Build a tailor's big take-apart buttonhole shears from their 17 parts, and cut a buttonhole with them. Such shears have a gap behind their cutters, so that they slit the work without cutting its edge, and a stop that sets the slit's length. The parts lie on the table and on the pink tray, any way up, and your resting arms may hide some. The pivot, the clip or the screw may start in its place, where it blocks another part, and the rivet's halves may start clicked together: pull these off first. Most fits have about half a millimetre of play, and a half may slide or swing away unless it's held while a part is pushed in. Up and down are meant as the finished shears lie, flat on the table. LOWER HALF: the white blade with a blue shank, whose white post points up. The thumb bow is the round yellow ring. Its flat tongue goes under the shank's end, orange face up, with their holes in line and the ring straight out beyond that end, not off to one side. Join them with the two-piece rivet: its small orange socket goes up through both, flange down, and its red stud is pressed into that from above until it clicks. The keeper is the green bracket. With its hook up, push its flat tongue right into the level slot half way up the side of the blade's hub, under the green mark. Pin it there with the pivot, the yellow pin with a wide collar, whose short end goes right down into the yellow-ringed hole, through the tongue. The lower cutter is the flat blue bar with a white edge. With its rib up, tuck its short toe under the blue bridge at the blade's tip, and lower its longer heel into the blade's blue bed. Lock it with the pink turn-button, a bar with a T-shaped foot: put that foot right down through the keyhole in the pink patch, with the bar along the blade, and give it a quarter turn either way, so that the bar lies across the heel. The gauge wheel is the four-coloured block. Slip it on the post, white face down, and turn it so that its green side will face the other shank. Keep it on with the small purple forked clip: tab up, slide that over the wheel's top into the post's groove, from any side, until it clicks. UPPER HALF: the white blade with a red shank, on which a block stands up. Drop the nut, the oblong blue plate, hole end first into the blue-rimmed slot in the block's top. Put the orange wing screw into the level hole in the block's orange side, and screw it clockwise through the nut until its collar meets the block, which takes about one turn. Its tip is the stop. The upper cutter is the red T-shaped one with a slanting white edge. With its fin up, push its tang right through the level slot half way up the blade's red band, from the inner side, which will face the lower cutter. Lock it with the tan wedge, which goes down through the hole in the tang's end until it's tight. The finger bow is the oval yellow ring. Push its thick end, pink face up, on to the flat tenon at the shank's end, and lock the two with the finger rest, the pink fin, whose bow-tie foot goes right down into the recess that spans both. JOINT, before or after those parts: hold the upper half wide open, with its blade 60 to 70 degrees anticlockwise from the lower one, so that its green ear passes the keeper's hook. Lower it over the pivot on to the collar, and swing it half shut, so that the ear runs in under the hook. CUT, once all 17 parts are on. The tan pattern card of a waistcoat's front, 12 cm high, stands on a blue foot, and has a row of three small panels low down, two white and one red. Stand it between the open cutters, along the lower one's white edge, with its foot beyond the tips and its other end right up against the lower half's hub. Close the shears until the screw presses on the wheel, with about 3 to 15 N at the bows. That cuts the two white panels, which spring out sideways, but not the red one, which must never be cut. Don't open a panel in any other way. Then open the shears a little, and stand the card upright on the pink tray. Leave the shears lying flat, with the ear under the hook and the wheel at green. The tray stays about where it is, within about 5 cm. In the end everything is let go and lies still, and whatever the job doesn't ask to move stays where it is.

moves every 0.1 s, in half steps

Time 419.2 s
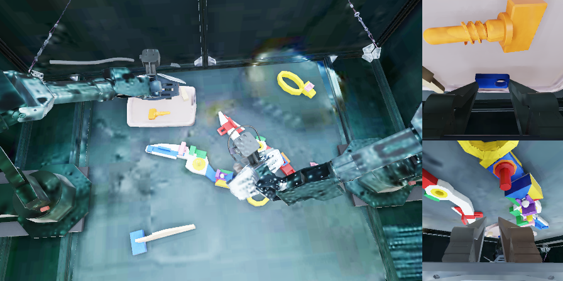C568 R518681306463576554418501442018 L457696373500587550400500500041

R504492500486518499525 L502474496500506502490
R508482499472536499525 L507448493501512506490
R515464495452568501515 L523430472508548523490
R521452494436590501500 L539422454514580538490
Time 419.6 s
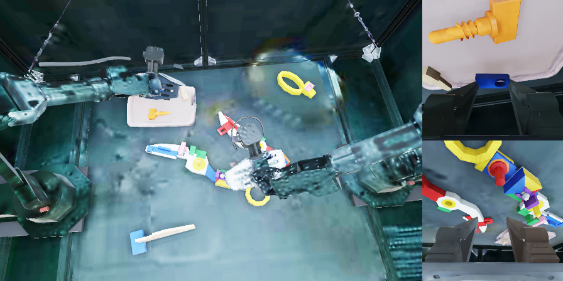C568 R519679306474584548408494460042 L458691371499587550401492511041

R523446488425600502500 L551430433519600548490
R524442486421604504500 L552440425521606554490
R524442482419602504500 L550448423522606557490
R522438480419600506500 L548450423524606559490
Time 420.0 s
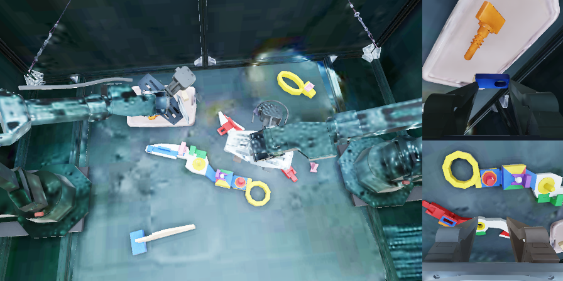C568 R524669303494599510407491536042 L468681356507581559444455569041

R522438478417598508500 L548454423528604559490
R521438476415598509500 L550456421530604559490
R521442476412594511500 L550458421532602560490
R523450474410590511500 L550460421534602560490
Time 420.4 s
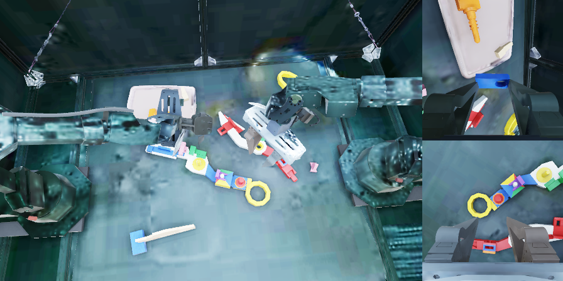C568 R527659301484595472439512578042 L476675343517575564508435575041

R515458473412584515500 L552462421538598560490
R511464471414578515500 L554462421542598561490
R499484468432558513500 L555466419544596561490
R491500467449542509500 L555468419546596561490
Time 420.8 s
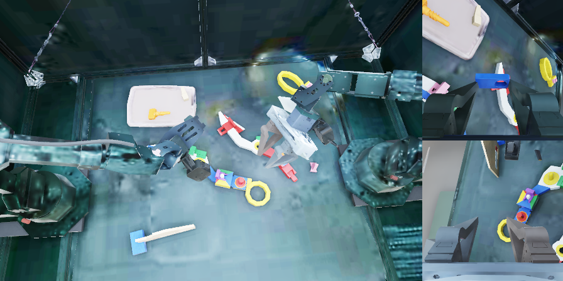C568 R528651297452569446477550584042 L486669327532567567577441523041

R491510475472522503500 L553470419550592559490
R495510485486510499500 L555472419554592558490
R499510488492502497500 L557474419558590558490
R501510490494500497500 L559478420562590559490
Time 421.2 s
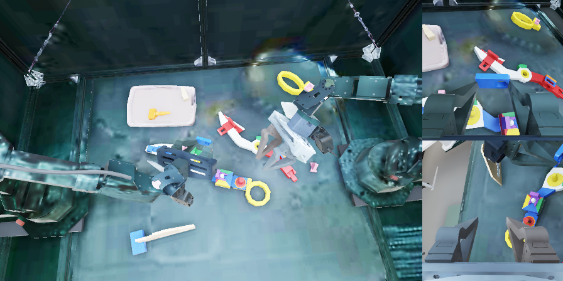C568 R527651295447564444482555581042 L496665313547559565588479457041

R501510490494500497500 L560480422567586557490
R501510490 L563480420569586553490
R503510490 L564482422573584552490
R503510492 L564486422575582550490
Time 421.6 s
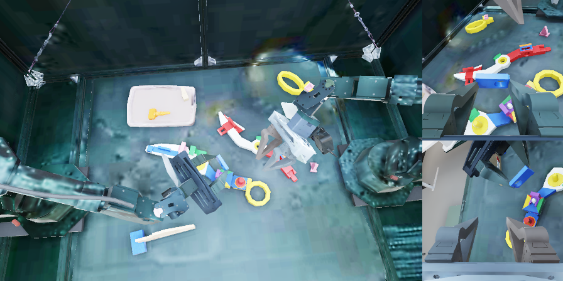C568 R527651295447564444482556581042 L506661299562551560550534420041

R501510492 L568490429578578546490
R503510492 L569492433580576542490
R503510492 L563498456565558533490
R501510492 L557504476550542521490
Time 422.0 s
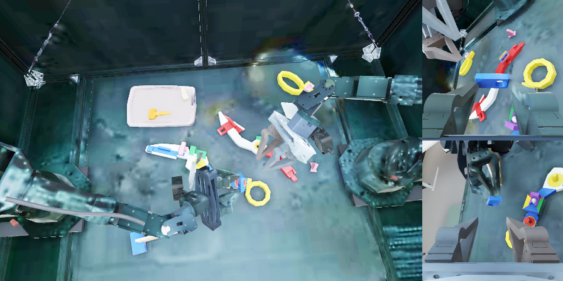C568 R527651295447564444482556581042 L518661288574543551504574433041

R501510492 L537502494527522511490
R501510492 L518500500514510503490
R503510492496500496500 L507496507
R503510492496500496500 L505494511
